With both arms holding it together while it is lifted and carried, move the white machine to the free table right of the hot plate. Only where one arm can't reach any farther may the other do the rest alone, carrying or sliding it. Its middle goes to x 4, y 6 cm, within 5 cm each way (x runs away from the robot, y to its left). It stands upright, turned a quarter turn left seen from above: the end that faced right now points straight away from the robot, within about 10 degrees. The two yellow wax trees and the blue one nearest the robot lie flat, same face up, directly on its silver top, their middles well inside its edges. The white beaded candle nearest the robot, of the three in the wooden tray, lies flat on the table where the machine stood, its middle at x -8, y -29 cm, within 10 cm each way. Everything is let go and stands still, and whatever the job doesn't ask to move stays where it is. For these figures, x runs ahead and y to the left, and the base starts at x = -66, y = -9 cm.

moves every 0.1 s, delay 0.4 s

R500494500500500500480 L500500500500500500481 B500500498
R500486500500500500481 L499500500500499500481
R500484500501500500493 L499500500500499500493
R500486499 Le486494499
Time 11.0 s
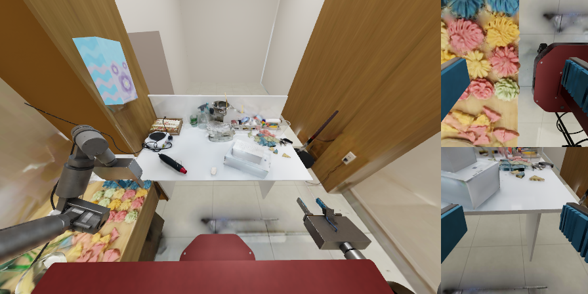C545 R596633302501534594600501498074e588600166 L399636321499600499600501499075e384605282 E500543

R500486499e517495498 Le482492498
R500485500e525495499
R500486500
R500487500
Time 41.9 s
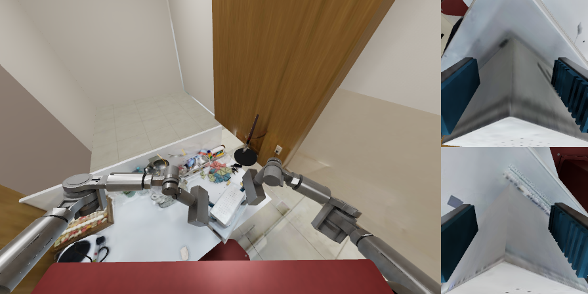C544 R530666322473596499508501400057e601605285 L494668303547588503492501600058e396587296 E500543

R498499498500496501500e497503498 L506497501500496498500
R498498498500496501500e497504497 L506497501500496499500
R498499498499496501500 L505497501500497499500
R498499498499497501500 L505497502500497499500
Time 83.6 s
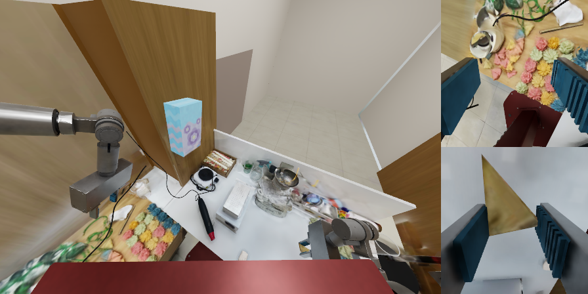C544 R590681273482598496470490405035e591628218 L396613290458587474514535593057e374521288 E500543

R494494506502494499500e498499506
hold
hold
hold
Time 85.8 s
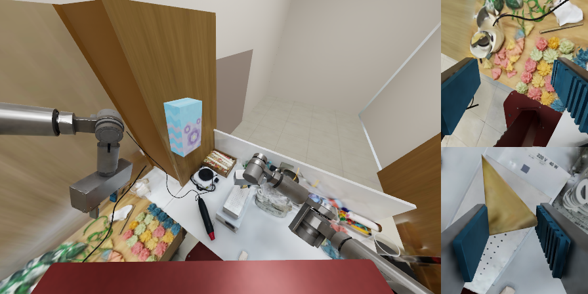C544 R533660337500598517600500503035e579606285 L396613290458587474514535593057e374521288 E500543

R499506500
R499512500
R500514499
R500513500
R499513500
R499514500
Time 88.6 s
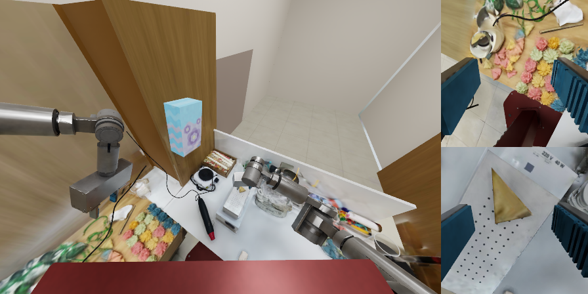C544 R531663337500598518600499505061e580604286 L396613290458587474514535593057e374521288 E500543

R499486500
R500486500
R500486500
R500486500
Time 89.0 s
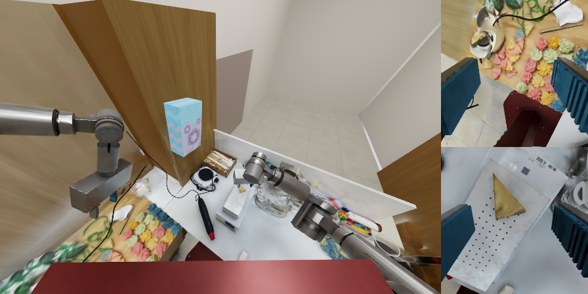C544 R532658337500598518600499504061e580602288 L396613290458587474514535593057e374521288 E500543

R500486500
R499486500
R499486500
R500486500
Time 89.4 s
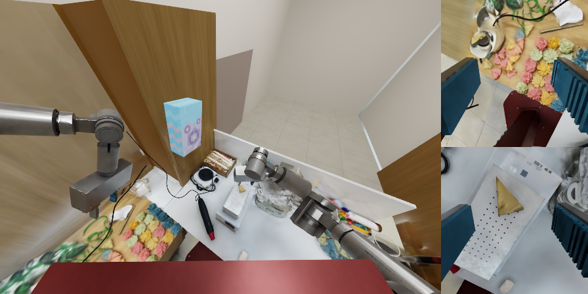C544 R532652337500598518600499504061e580600290 L396613290458587474514535593057e374521288 E500543

R500492500
R500498500
hold
hold
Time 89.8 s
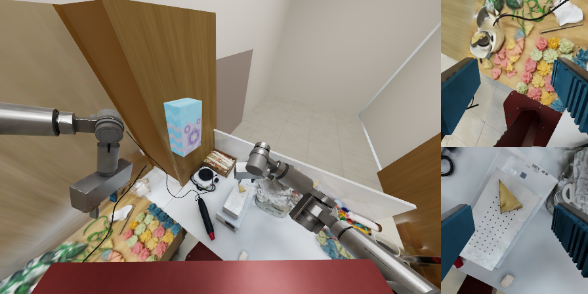C544 R532646337500598518600499504061e579598291 L396613290458587474514535593057e374521288 E500543

R504502498499503501500e504503498
R516510491496510504500e514513491
R533519480493519508500e528525481
R551526471491528509500e540533469
R569529463490536509500e549536456
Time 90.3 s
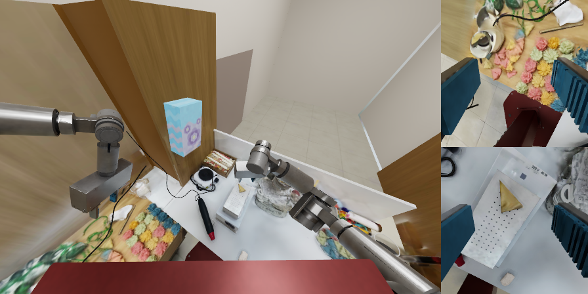C544 R532644337500598518600500503062e580598291 L396613290458587474514535593057e374521288 E500543

R584528455491542506500e555534444
R595522449493545502500e557526436
R601514443494545498500e555515431
R599502441497542495500e550504432
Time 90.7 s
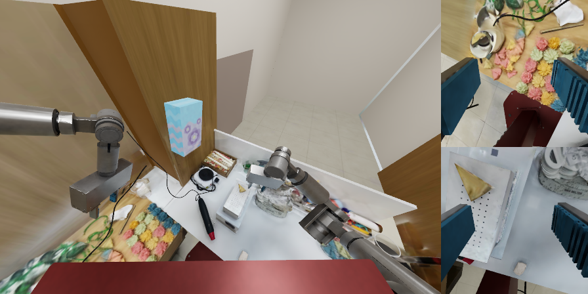C544 R548653327492599509595510469062e593608281 L396613290458587474514535593057e374521288 E500543

R592492443499538492500e545495437
R578487450500531490500e536488448
R557484463501522491500e526487462
R533488478501512495500e515491479
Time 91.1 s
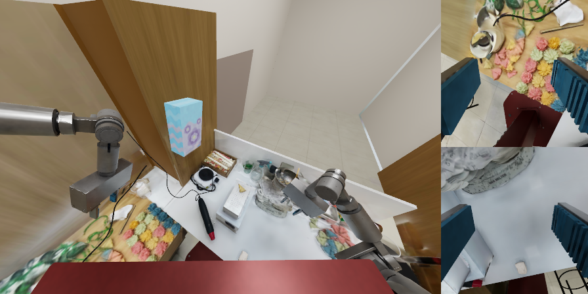C544 R583660309493600505560508421062e614618258 L396613290458587474514535593057e374521288 E500543

R512496492500504498500e506496491
R502500499
hold
hold
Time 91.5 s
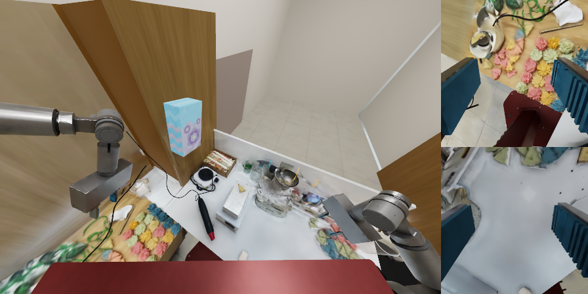C544 R617655289508600505518504402062e630615236 L396613290458587474514535593057e374521288 E500543

hold
R501503499500503501500e500500496
R502513497500512503500e498501489
R506527493498522505500e496503481
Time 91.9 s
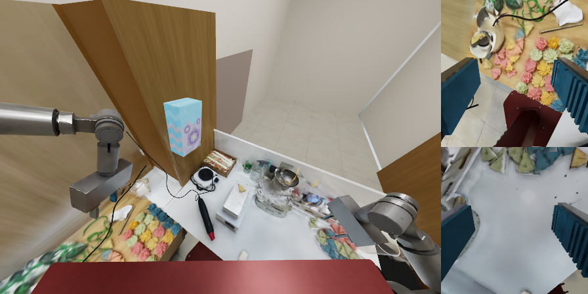C544 R620654286510599505514504401062e631614234 L396613290458587474514535593057e374521288 E500543

R512540487497531506500e494503473
R519549479497539505500e492502465
R526555468495543502500e491500462
R533558455494544499500e491497461
R537555444494542497500e491494460
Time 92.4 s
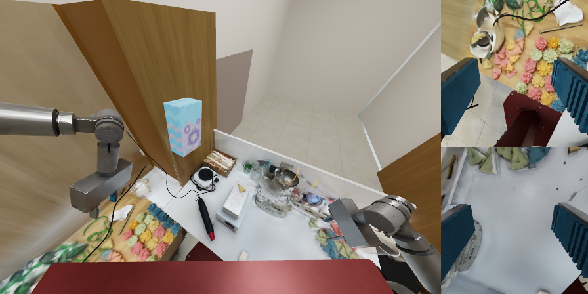C544 R621660285507600503496503400062e631614230 L396613290458587474514535593057e374521288 E500543

R536548439494538495500e492492464
R532539439494532494500e493491470
R525527448495524494500e494492478
R515514468497513496500e497495487
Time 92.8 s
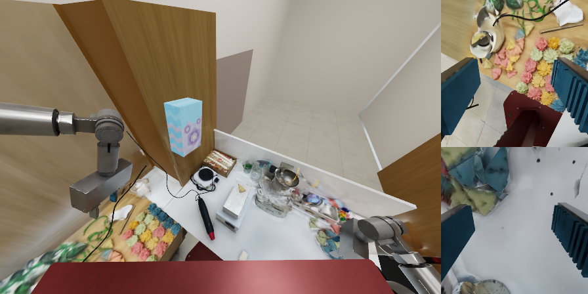C544 R633683273502600495436498423062e627614214 L396613290458587474514535593057e374521288 E500543

R505505487498504499500e499498496
hold
hold
hold
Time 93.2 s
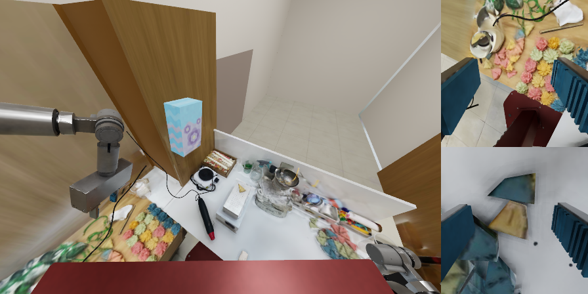C544 R648701246506598484407500464062e624611200 L396613290458587474515535593057e374521288 E500543

hold
R501505498500500500505
R502511497500500500505
R502513496
R501509497
R500509499
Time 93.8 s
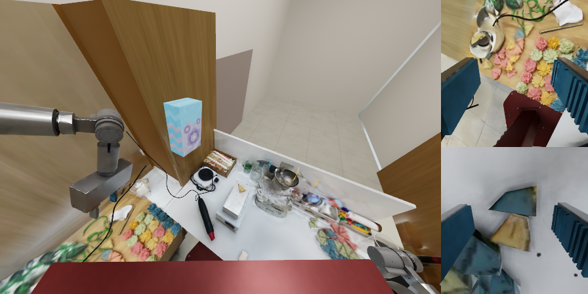C544 R648702245506598483406500466063e624610199 L396613290458587474514535593057e374521288 E500543

R500512501
R500513501
R500506500501499500494
R499501500500499500494
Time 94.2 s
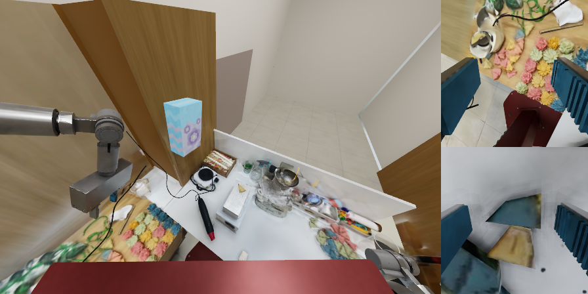C544 R649707243506598483406500467066e623611200 L396613290458587474514535593057e374521288 E500543

R500500500500500500488
R500500500500500500488
R500500500500500500488
R500500500500500500488
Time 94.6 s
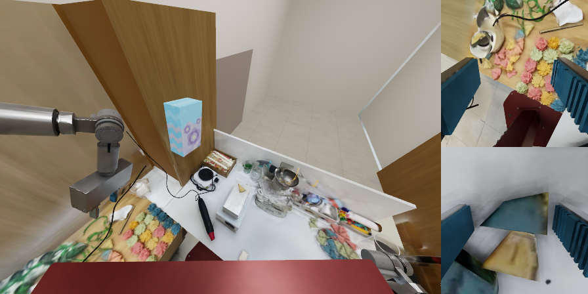C544 R649711243506598484406500466063e622612201 L396613290458587474514535593057e374521288 E500543

R500500500500500500488
R500499500500500500489
R500500500500500500490
R500500500500500500494
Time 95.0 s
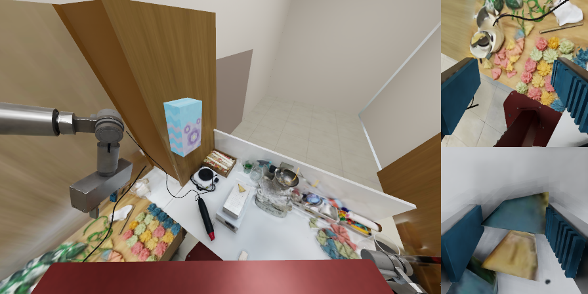C544 R649711244506598484406500466045e622612201 L396613290458587474514535593057e374521288 E500543

R500499501500500500494
R500494500500500500494
R500488500500500500504
R500486500
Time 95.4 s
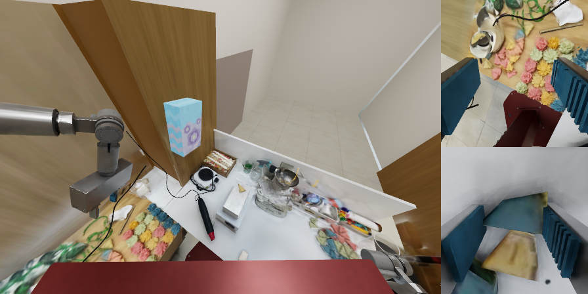C544 R649711243506598484406500466043e622612201 L396613290458587474514535593057e374521288 E500543

R500486499
R500486499
R500489500
R500489500
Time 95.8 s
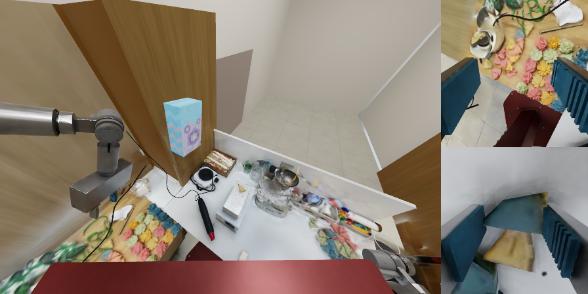C544 R649708244506598484406500465043e622612200 L396613290458587474514535593057e374521288 E500543

R501487500
R501486500
R500486500
R500486500
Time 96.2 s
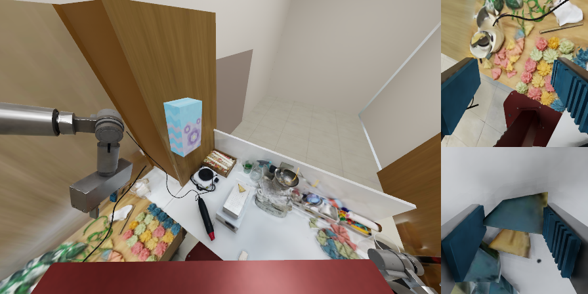C544 R649702244506598484406500466043e624610198 L396613290458587474514535593057e374521288 E500543

R500488500
R500489499
R500487499
R500486500
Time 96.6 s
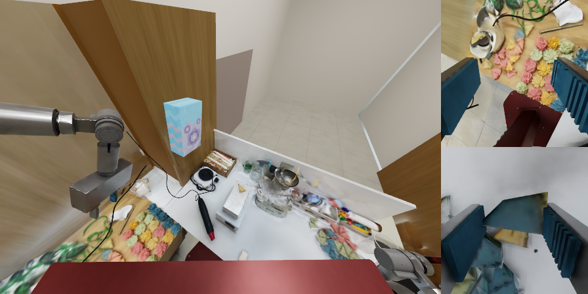C544 R649696244506598484406500466043e625608197 L396613290458587474514535593057e374521288 E500543

R500486500
R501486500
R500489500
R500495500
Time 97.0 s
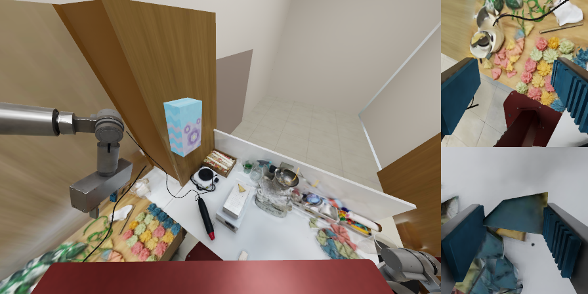C544 R649692244506598484406500466043e626607196 L396613290458587474514535593057e374521288 E500543

hold
hold
hold
R492502503500498502500e498503503
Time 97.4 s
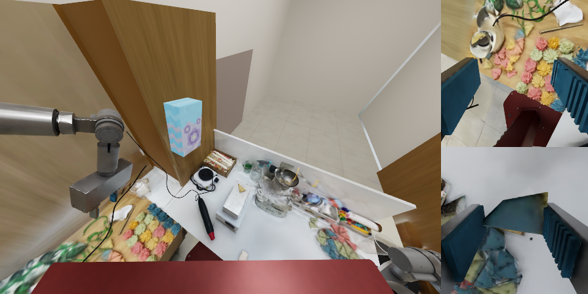C544 R649686244506598484406501466043e627605195 L396613290458587474514535593057e374521288 E500543

R470508514500492506500e492514512
R441513530500484512500e484526525
R418513543500475516500e477534538
R402506555502467517500e470536550
R395493563505461516500e464534561
R396478568508455514500e460527570
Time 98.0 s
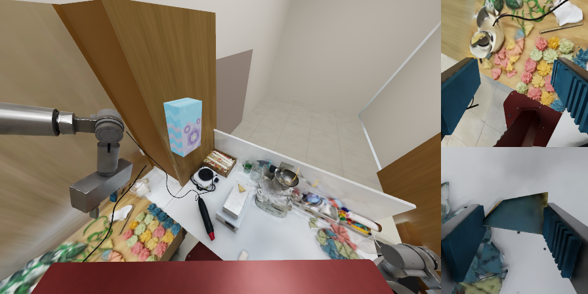C544 R640688247502599483410494457043e624609199 L396613290458587474514535593057e374521288 E500543

R404465566510453510500e459517574
R417457560512454505500e460506573
R432453552513457501500e463497566
R448455541512464498500e467491556
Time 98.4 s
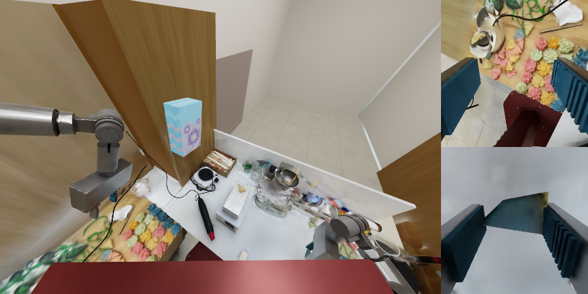C544 R603690267487598483440478423043e613622218 L396613290458587474514535593057e374521288 E500543

R465464529510473497500e475490540
R482478517506485497500e486492523
R493492506502495499500e495497509
R498498502
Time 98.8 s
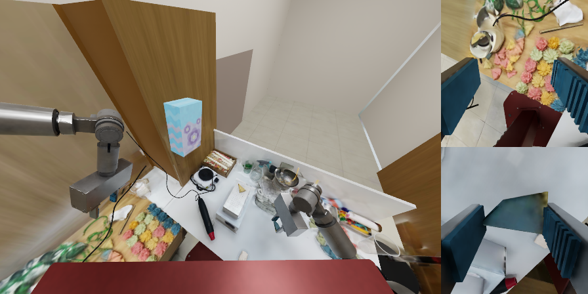C544 R565671294490599490513491401043e595626249 L396613290458587474514535593057e374521288 E500543

hold
hold
hold
hold
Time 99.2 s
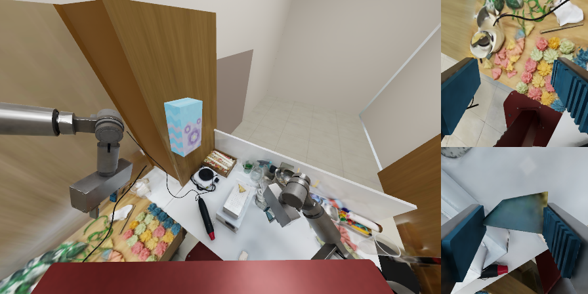C544 R557663300494600496532498405043e589623260 L396613290458587474514535593057e374521288 E500543

R494500504501496500500e498498504
R476499514503487500500e491493516
R456498525505477499500e482485530
R445498533506469496500e475477539
R444497537508466494500e472471542
R451495538509469492500e472467539
R463494537509474491500e473467533
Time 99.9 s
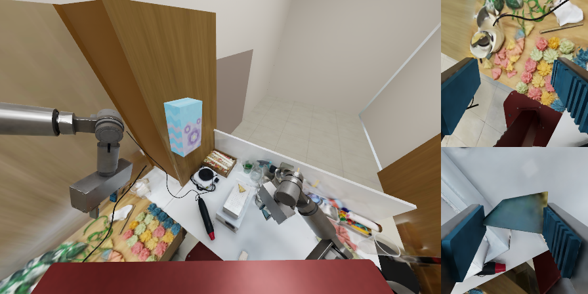C544 R553663302495600497540500409043e588622262 L396613290458587474514535593057e374521288 E500543

R475494532507481492500e478472523
R486494521505489494500e486481514
R495497508502496498500e495493505
R498499501
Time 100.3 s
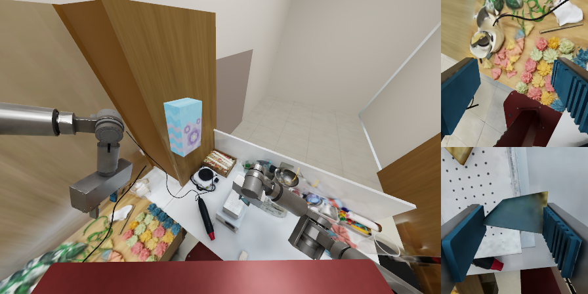C544 R528662319504600509581502442043e575610280 L396613290458587474514535593057e374521288 E500543

hold
hold
hold
R500506500
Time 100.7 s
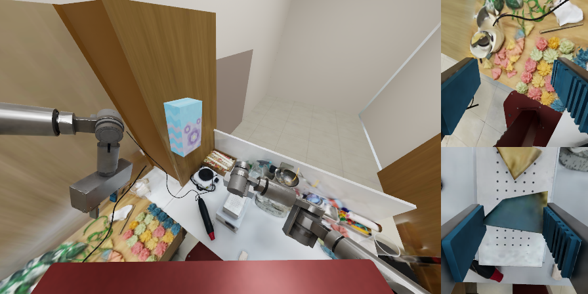C544 R522660326509598516589500455043e569603285 L396613290458587474514535593057e374521288 E500543

R500512500
R500513500
R500513500
R500513500
R500514500e505498503
R500514500e505497504
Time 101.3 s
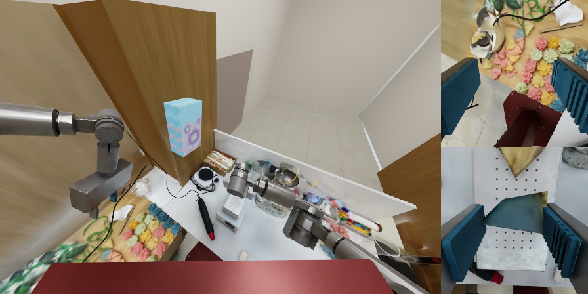C544 R522663326508598515589500455043e570603285 L396613290458587474514535593057e374521288 E500543

R501511500
R500509500
R500505500500500500516
R500501500500500500516
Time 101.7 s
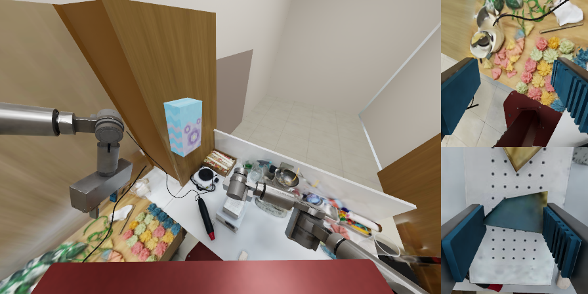C544 R522669326508598515589500455043e571604284 L396613290458587474514535593057e374521288 E500543

R500500500500500500506
hold
hold
hold
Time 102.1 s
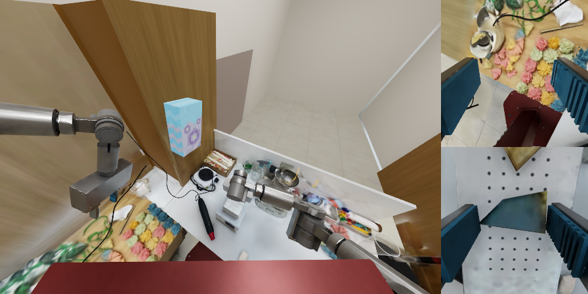C544 R522673326508598515589500455055e571605284 L396613290458587474514535593057e374521288 E500543

R500494500
R500488500
R500486500
R500490500
R500490500e503492508
R500487500e503491509
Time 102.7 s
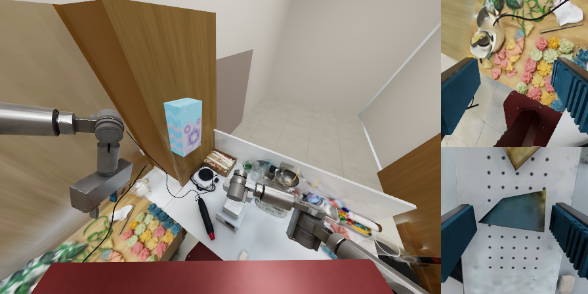C544 R522671326508598516589500455058e571604284 L396613290458587474514535593057e374521288 E500543

R501485501
R500486500
R500486500
R500486500
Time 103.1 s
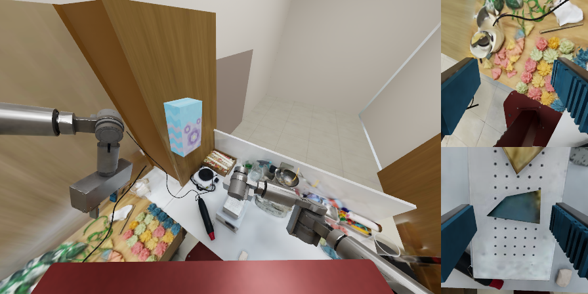C544 R522667326508598515589500455058e572602286 L396613290458587474514535593057e374521288 E500543

R500486501
R500486500
R500486500
R500486500
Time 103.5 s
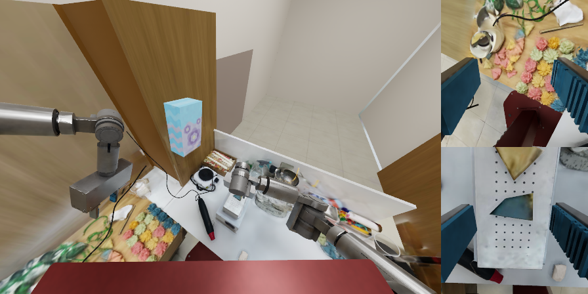C544 R523661327508598516589500455058e572600289 L396613290458587474514535593057e374521288 E500543

R500485500
R500486500
R500486501
R500486501
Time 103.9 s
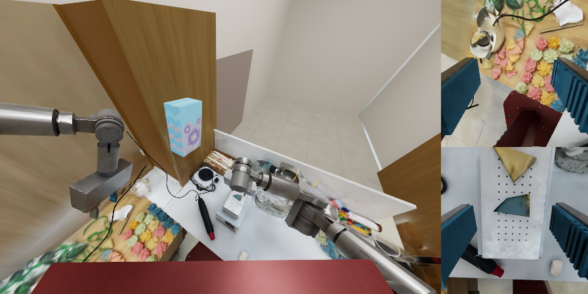C544 R523655327508598516589500455058e572598290 L396613290458587474514535593057e374521288 E500543

R499486500
R500486500
R500492500
R500498500
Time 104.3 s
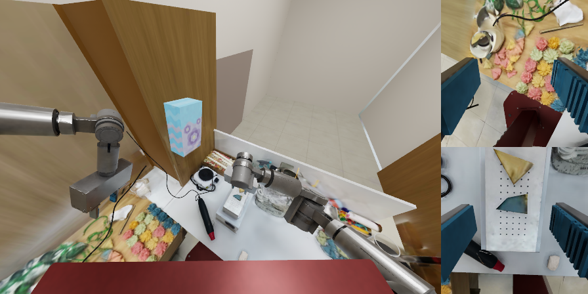C544 R523649327508598516589500454058e571595292 L396613290458587474514535593057e374521288 E500543

hold
hold
R500501498500501501500e501502499
R502506493498505504500e506509495
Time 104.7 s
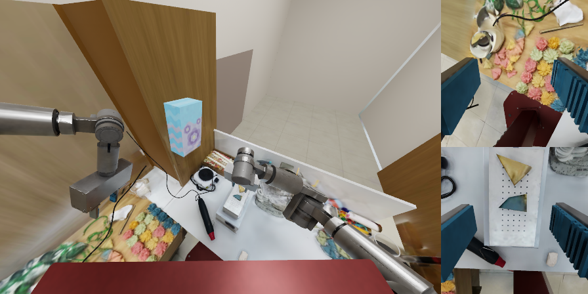C544 R523644327508598516589500454058e571593293 L396613290458587474514535593057e374521288 E500543

R506512487495511508500e513519489
R511517482492517511500e519527483
R518521478490523513500e525534475
R526523475490528514500e530538466
R535524474489533514500e534539458
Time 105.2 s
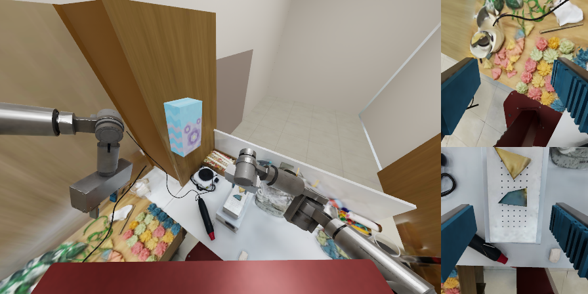C544 R523646324504599513586503450058e573597291 L396613290458587474514535593057e374521288 E500543

R546524473489537512500e536536450
R558523472489541509500e537532443
R568522470490542505500e536525439
R577519466492542501500e536517435
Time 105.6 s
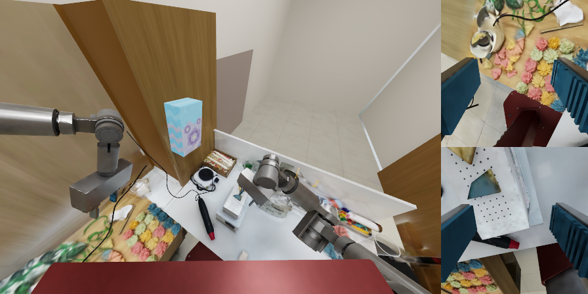C544 R532655315486599500560509420058e584611279 L396613290458587474514535593057e374521288 E500543

R580514463493541498500e534509436
R581509462494539496500e531502439
R578503462496535493500e527496445
R571497464497530492500e523492452
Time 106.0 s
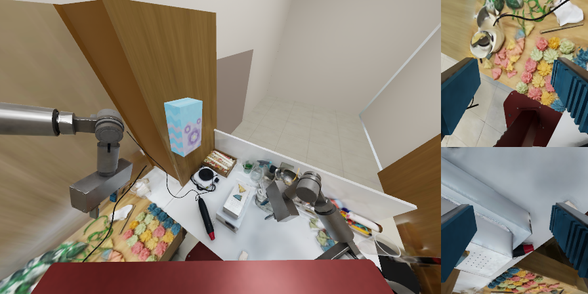C544 R553663305474597498509501400058e598623259 L396613290458587474514535593057e374521288 E500543

R558494469498523493500e519490462
R543493477499517494500e514491473
R525495487500510496500e508494484
R509498495500503499500e502498494
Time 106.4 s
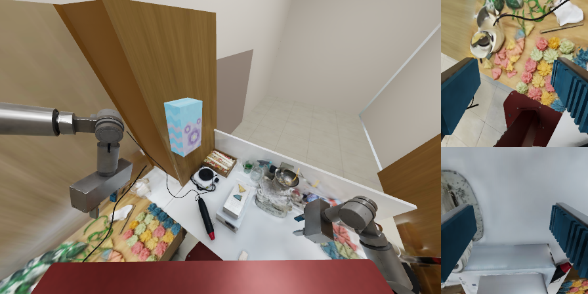C544 R592667288482598505447495416058e612624231 L396613290458587474514535593057e374521288 E500543

R502500499
hold
hold
hold
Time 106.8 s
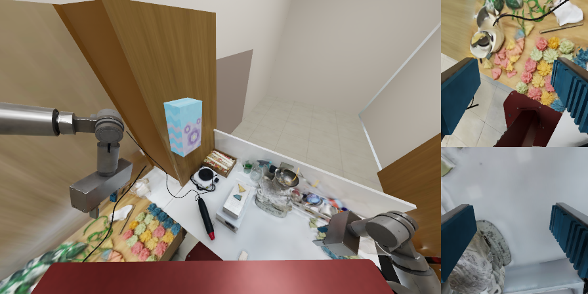C544 R607664280491599507429498429058e618621221 L396613290458587474514535593057e374521288 E500543

R504503502500504500500e498500498
R514511505500514501500e494502494
R529523505500526502500e488504489
R542535498500536501500e482505484
R551544484498541500500e478504481
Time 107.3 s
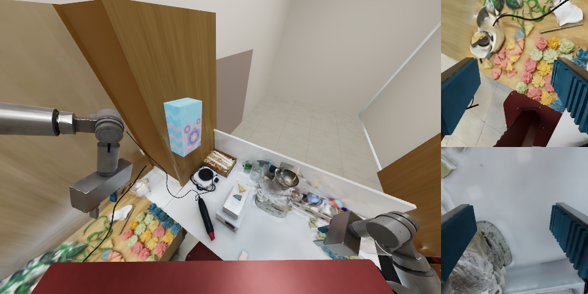C544 R608665280491599507429498430058e617621220 L396613290458587474514535593057e374521288 E500543

R554551466495541499500e477504481
R550554450493539498500e477502482
R538550441492533498500e479501483
R526539446493526498500e484500487
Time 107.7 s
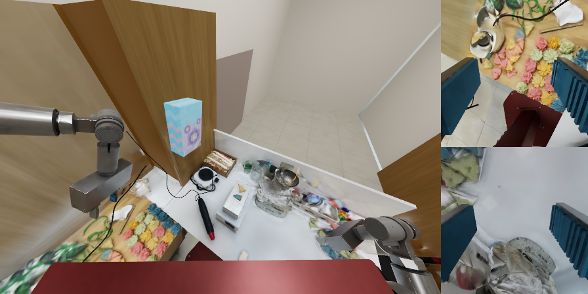C544 R623676280493599510406497467058e612623215 L396613290458587474514535593057e374521288 E500543

R512523465496515499500e490500493
R504508486498505500500e496500498
R500501498
hold
